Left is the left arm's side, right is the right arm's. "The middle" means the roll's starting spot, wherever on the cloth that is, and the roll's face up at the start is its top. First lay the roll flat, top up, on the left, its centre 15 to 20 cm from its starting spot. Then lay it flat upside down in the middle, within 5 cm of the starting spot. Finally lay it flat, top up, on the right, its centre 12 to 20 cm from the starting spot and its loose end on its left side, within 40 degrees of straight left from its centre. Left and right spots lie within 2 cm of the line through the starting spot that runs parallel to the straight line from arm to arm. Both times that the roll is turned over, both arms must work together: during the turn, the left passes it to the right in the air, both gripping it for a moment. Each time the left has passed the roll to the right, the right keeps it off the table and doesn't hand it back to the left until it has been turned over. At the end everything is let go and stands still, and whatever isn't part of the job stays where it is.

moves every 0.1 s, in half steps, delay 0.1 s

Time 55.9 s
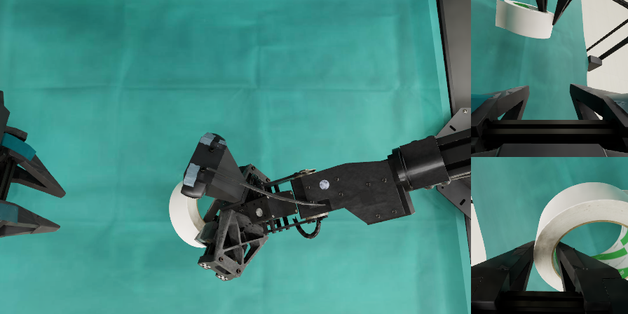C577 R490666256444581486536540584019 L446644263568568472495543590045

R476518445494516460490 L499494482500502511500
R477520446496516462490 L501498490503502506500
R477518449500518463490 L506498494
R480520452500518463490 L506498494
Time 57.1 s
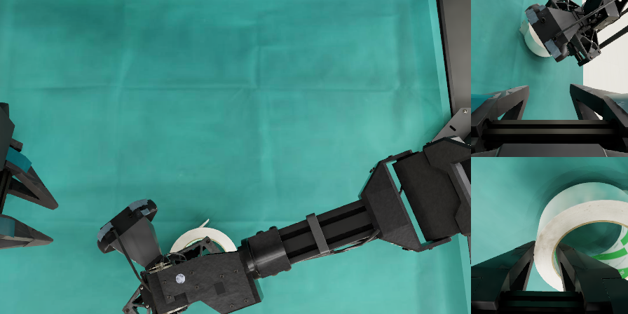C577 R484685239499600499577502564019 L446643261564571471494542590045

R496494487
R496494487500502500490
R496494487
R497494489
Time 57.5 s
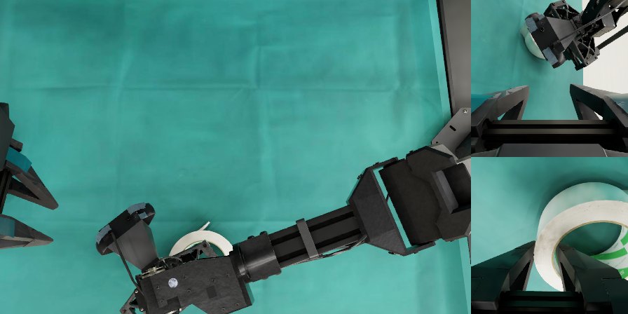C577 R483687238501600499578499563019 L446643261564571471494542591045

R499498490
R499502490
R499502490
R500502489
R500502489
R500502489
R500502489
R499502490
R500502489
R500502489
R500502489
R500502489
R501502490
R500502489
R500502489
R500502489500498500527
R500502489500498500527
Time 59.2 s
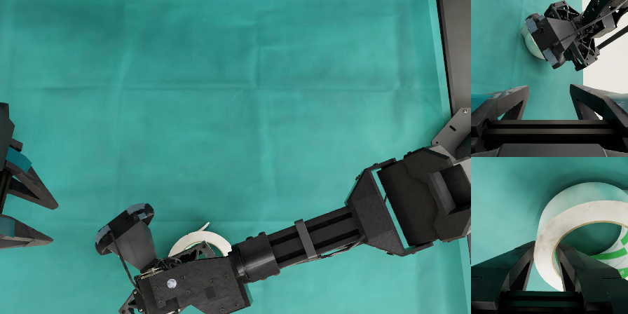C577 R483687238502600499578499562021 L446643261564571471494542591045

R501498490500498500521
R499486493
R499486496
R499490501
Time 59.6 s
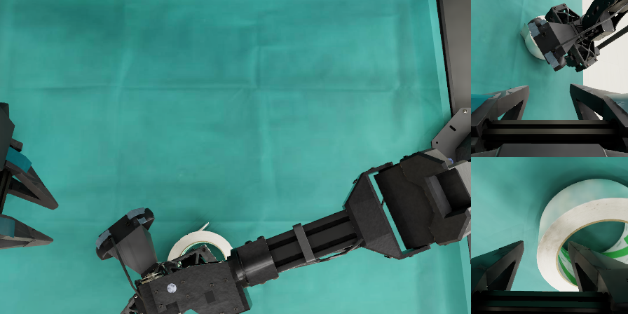C577 R483689237502600500578499563044 L446643261564571471494542591045

R500492500
R500484500
R500476500
R506454503497496506500
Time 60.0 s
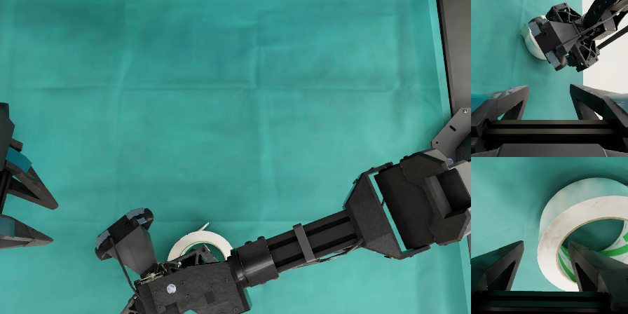C577 R483688237502600500578498563044 L446643261564571471494542591045

R511434506496492510500
R518424510493484521500
R524428513492476528500
R530438515493472533500
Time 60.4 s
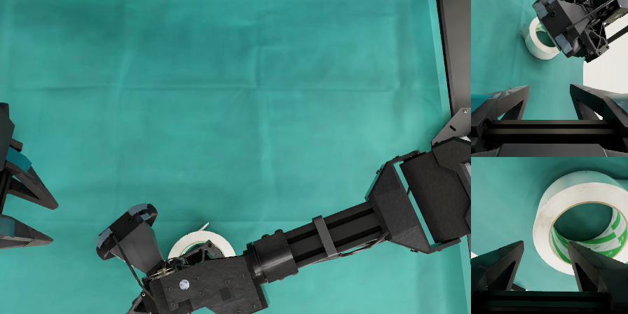C577 R485679237495600497573506568044 L446643261564571471494542591045

R534446520494470534500
R540454522496470535500
R544458524497470537500
R550462527497472537500 L508504497500500503500
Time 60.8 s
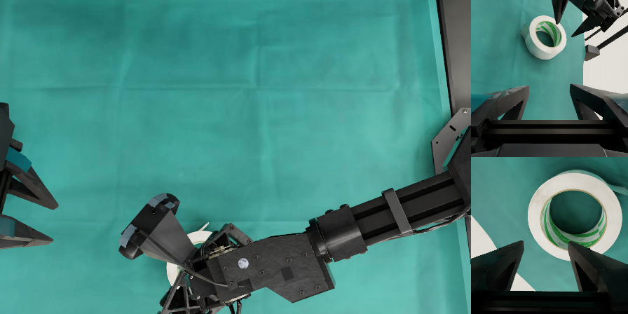C577 R491670240476597490556522580044 L446643261564571471494542591045

R552466527499472538500 L514506494499498504500
R557470528500472537500 L534512486499494513500
R560474531503474537500 L549516481497490517500
R557480531503478534500 L564526476497486523500
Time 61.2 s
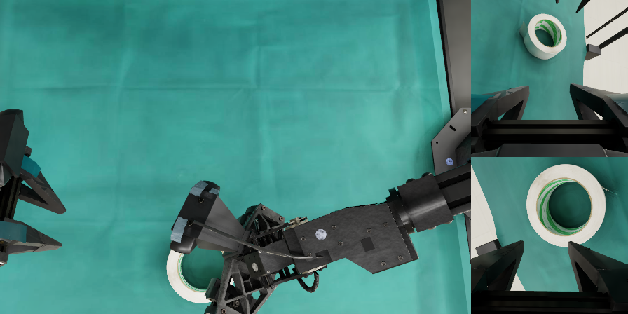C577 R500663243457589483534533588044 L449645259561574472491542590045

R554486531504480533500 L571526474499484524500
R544492527506484525500 L564524479499486521500
R544496527506486523500 L562522480500486520500
R548498528507484524500 L565524477499484521500
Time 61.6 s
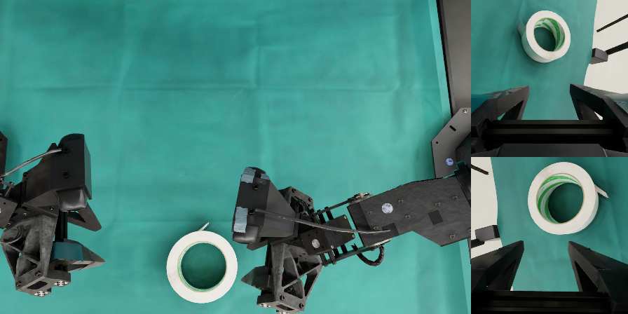C577 R509659247443579479516536592044 L460650254552582476479540589045

R545498528507486524500 L564524481500484520500
R545500528507488524500 L565524480500484520500
R548502528509486525500 L568524480501482521500
R548504528509488525500 L564524481501482521500
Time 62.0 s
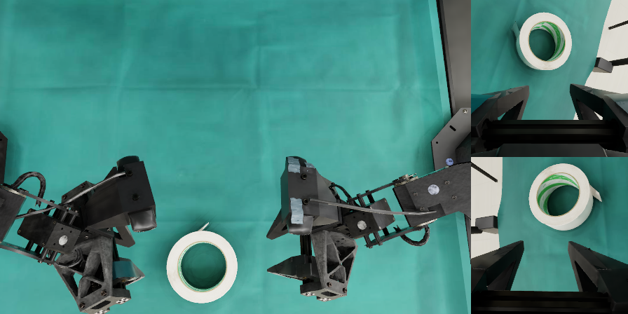C577 R518656251432569475499534594044 L473656248541589481464535587045

R550506530509490525500 L564524481501482521500
R552506529511488525500 L566526481503482523500
R548508525511490523500 L561524484503482520500
R551510528513490524500 L559526486504480521500
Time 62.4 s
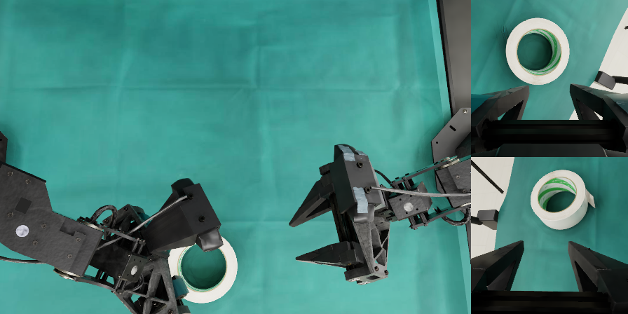C577 R526653255423557472486528595044 L484662243529595486452528583045

R557510531513492527500 L562528486504478524500
R547512527509496523500 L548520489503482520500
R547512527509496523500 L542518494504482518500
R548514525511494523500 L538518496504480518500
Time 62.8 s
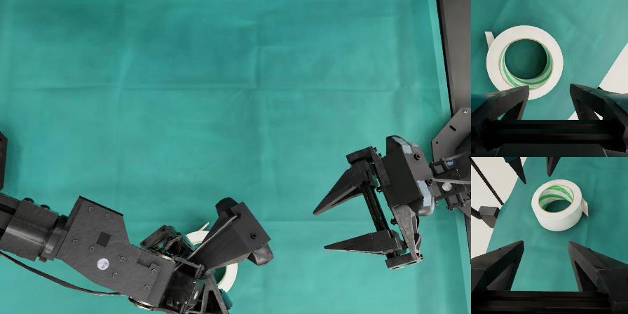C577 R533651258416545470477520595044 L492668239518598491442519579045

R545514525513496521500 L535516498504480518500
R540518522511498517500 L525510500506482514500
R534520520510498513500 L517504506503484511500
R528522517509498508500 L513498507503488508500
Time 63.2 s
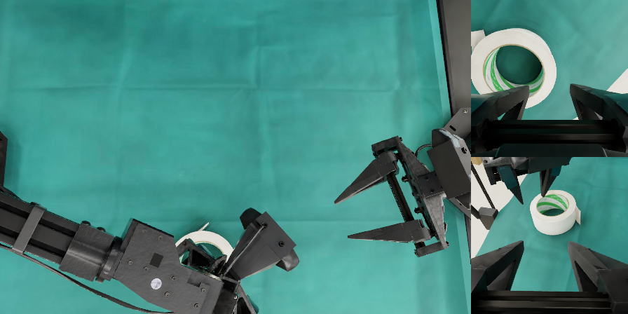C577 R540649261411533470472510595044 L497674237507600495433508574045

R523522514509498506500 L510494507501490507500
R518522513507500504500 L509492508503490506500
R516524513507500501500 L509488508501490504500
R514522511507500501500 L506488511500490503500
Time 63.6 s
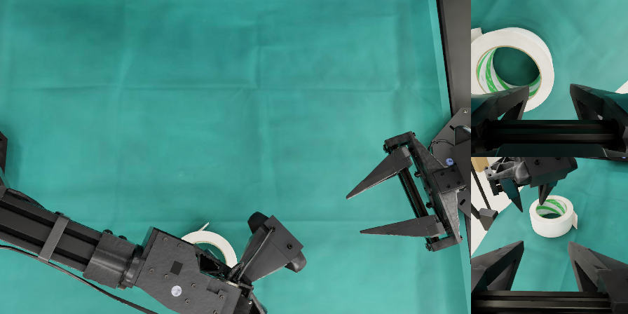C577 R544649263409527469469505595044 L498677236502600498430503571045

R516524513507500501500 L504488510500490503500
R516524510507500501500 L504488510500490503500
R510526510507502499500 L503484508501494501500
R506526506504502496500 L503480508
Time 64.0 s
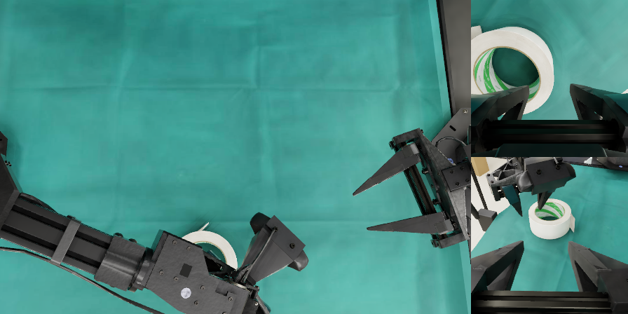C577 R546648264408523470469501595044 L499679236499600499428500569045

R504526504501502493500 L503478508
R504528501501500493500 L503476508
R503528503503500492500 L503476508499496496500
R503526503503500492500 L503476508499496496500
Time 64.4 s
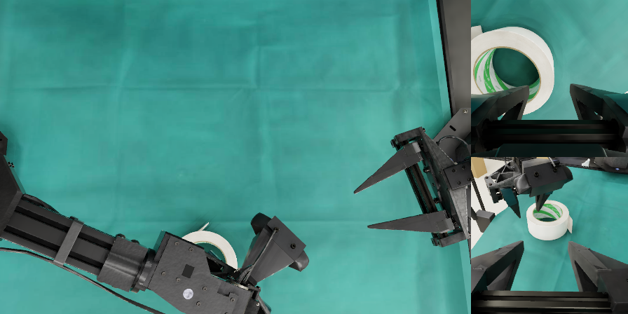C577 R546648264407523470469500595044 L499679237498600499428499569045

R503522503501502493500 L503476508
R501516504 L501478507
R501508501 L499484504
L497492503
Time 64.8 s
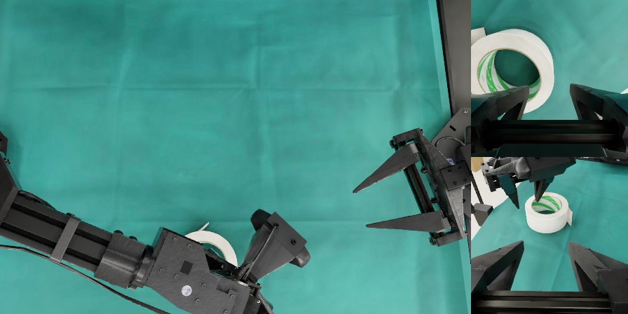C577 R546651265408526471470501595044 L499677237500600499427501568045

hold
hold
hold
hold
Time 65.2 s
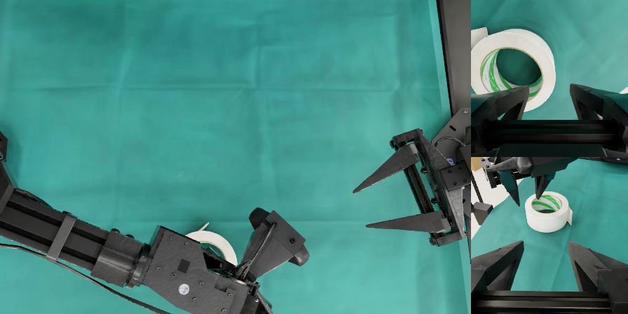C577 R546651265408526471470501595044 L499676238500600499426501568045

hold
L500514500
L500528500
L500536500
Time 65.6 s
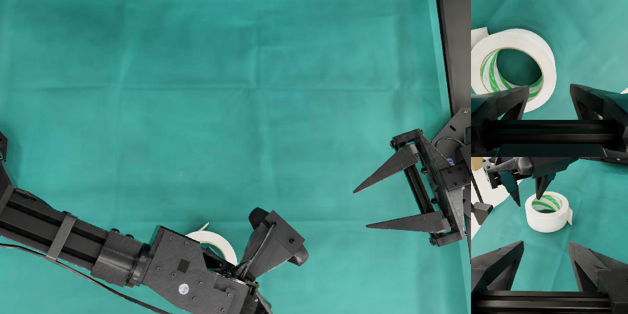C577 R547651265408526471470501595044 L499677238500600499426501568045

L499538501
L499540501501498504500
L499540501
L496542501
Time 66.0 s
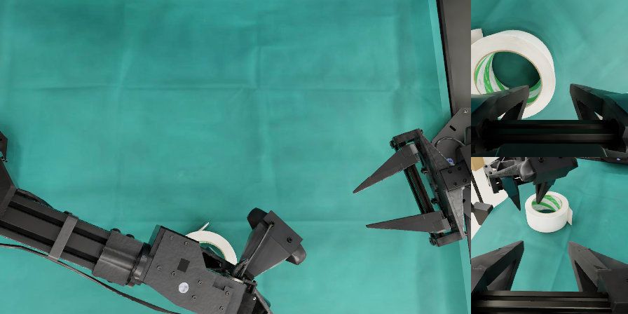C577 R547651265408526471470501595044 L499680238501600498426502567045

L497536503
L496536501
L499536501
L497534500
